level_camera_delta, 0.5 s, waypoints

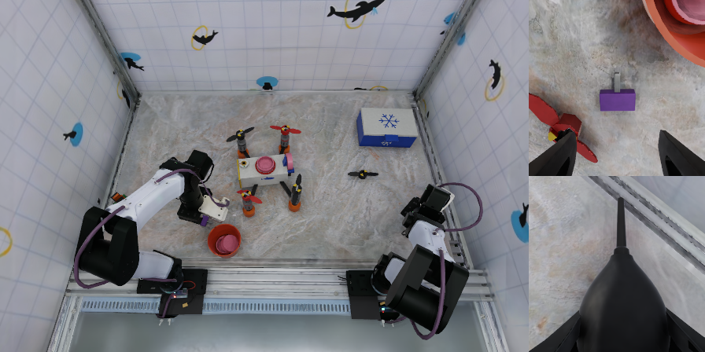R 481 908 379, 47 74 47, 71 -1 -71, 48. L -217 883 367, 0 100 -1, -26 -1 -96, 55. Camera 950, -2 87 49, 100 2 0

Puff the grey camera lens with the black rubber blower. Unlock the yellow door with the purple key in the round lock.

R502500500501501499457 L500500500501500500501
